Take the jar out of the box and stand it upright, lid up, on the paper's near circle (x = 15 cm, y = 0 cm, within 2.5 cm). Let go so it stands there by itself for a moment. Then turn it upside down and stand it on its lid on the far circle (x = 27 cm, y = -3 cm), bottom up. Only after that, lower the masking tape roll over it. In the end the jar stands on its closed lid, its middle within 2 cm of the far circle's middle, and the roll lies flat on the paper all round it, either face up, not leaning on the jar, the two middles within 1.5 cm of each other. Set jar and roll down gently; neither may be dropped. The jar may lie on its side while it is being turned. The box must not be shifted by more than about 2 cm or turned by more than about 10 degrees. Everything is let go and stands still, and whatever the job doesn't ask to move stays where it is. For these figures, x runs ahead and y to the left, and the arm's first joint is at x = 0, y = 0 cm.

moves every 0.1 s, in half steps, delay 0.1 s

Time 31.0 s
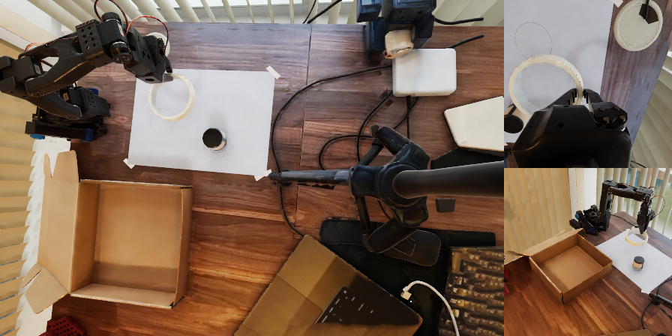C580 R441636303506600503504503400007

R530498459497480494494
R524498464497480494494
R526498463496474496494
R523498463497478497494
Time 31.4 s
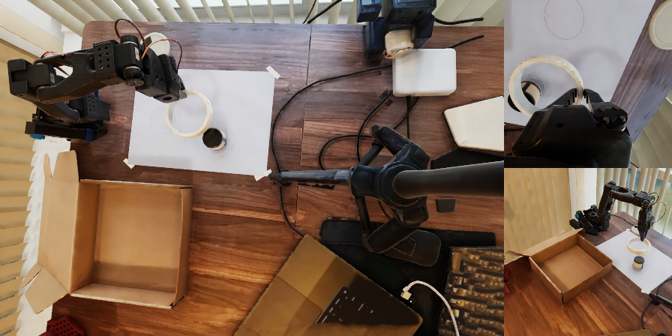C580 R447637294507600502521501402007

R515496478499486496494
R512496481499488496494
R514498479499484496494
R514498479499488496494
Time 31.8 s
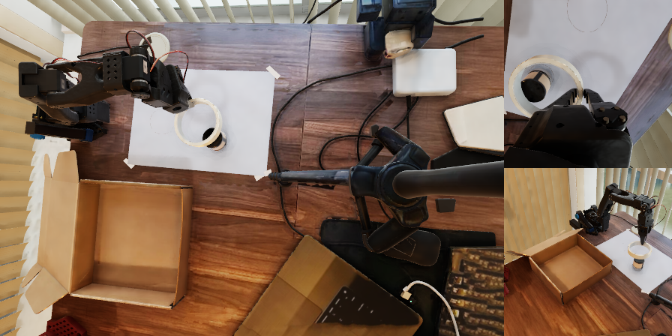C580 R450637290508600502532499405007

R512496481499488496494
R511496482497488497494
R511498482499488496494
R512498484499488496494
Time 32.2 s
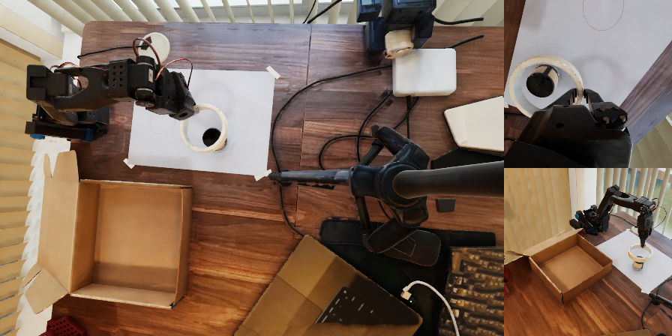C580 R451637287508600501540498408007

R509496486499494496494
R503496492
R503496494
R503496494
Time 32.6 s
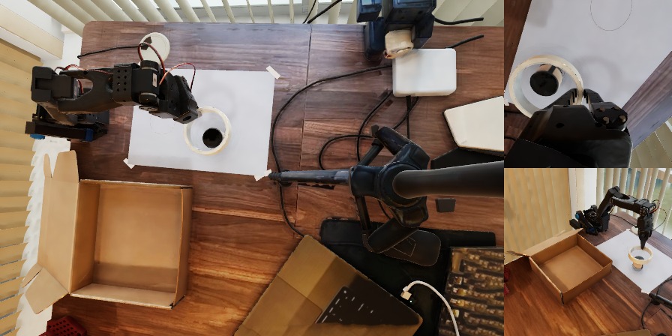C580 R452637286508600501541498409007

R502496493
R503496494
R503498497
hold
hold
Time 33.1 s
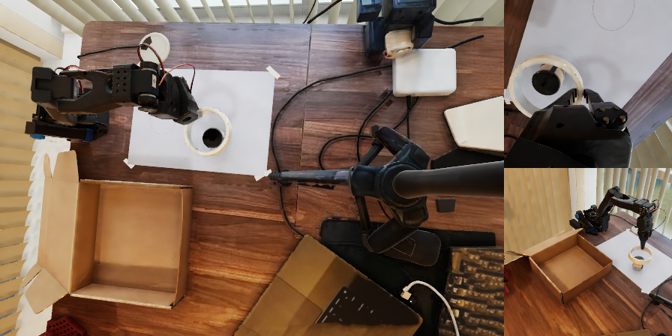C580 R452637286508600501542498409007

hold
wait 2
R500512497500500508494
R499526499501500516494
R499546499499500514494
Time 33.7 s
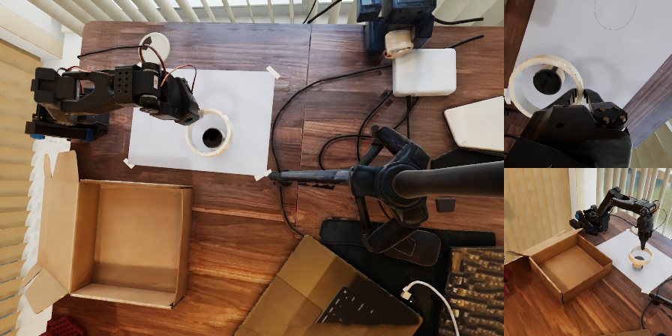C580 R453638285506600501542499409007

R499558499500500508494
R497546500
R493532501
R497518500
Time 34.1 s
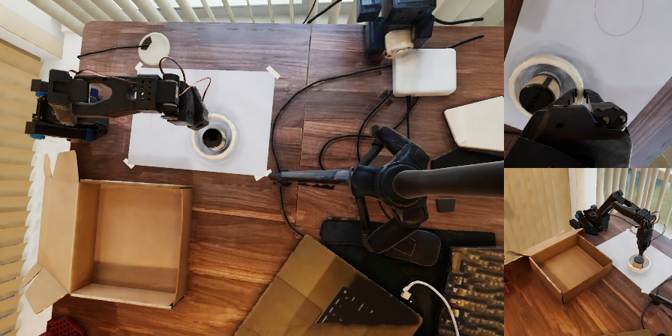C580 R453647285500600501542501409007

R497514500
R499508501500500500514
R497504500500500503506
hold
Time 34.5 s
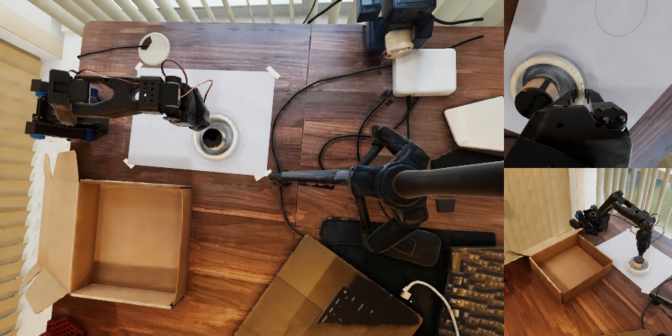C580 R453649285501600501542501409015

R497504500
hold
hold
hold
R500502500500500500510
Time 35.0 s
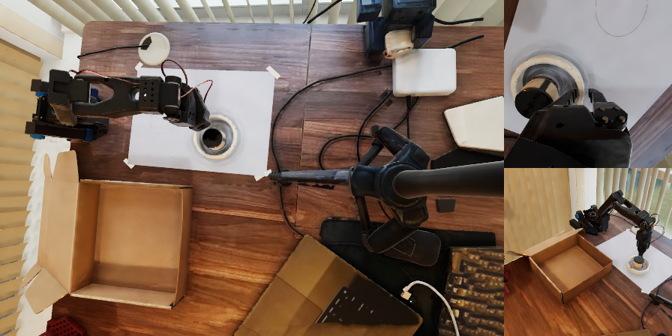C580 R453649285501600501542501409013

R501502499500500500510
R499476501500500500509
R496452504500500500500
R491426514501494489508
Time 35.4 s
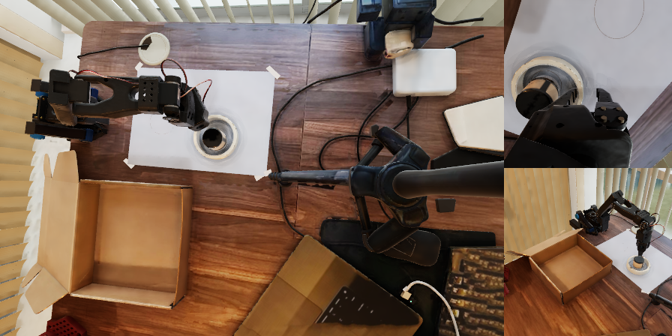C580 R452647285499600502542502409023

R485410522500490479506
R488444516501492486500
R495488510
R500500506
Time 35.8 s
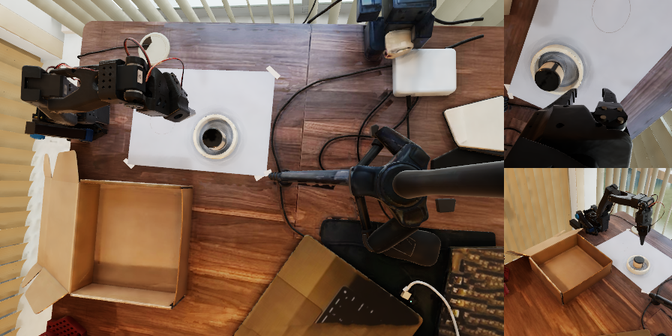C580 R451633286511599501544496410030

R500500506
R498502504
R500500506
R501498504
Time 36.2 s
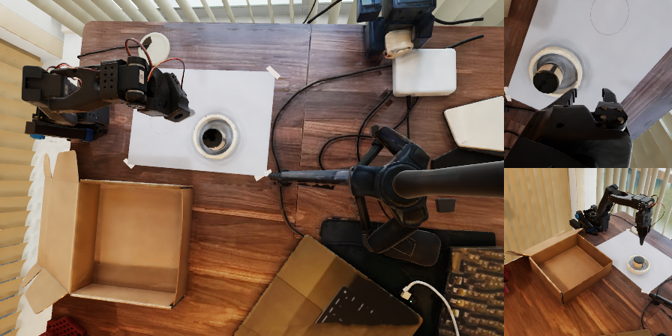C580 R450634286509600501544497410030

hold
hold
hold
hold
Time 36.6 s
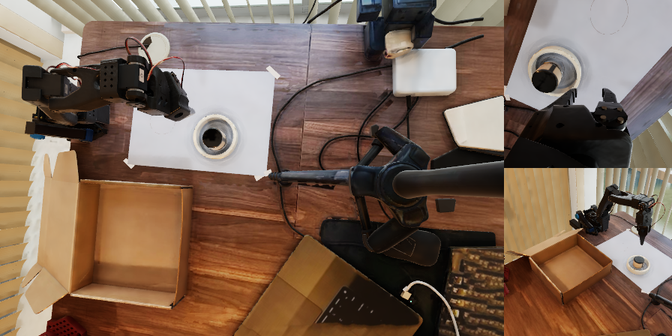C580 R450634287509600501545497411030

hold
hold
hold
hold
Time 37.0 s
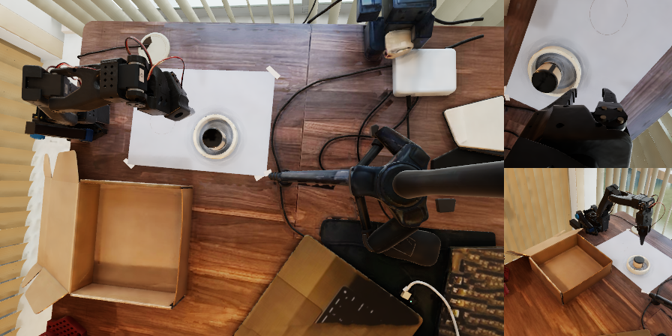C580 R450634287509600501545497411030

hold
hold
hold
hold
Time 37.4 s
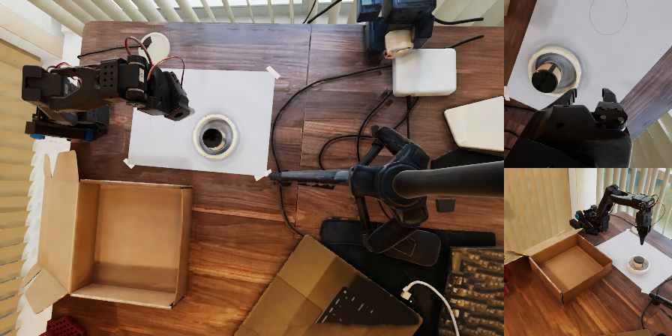C580 R450634287509600501545497411030

done
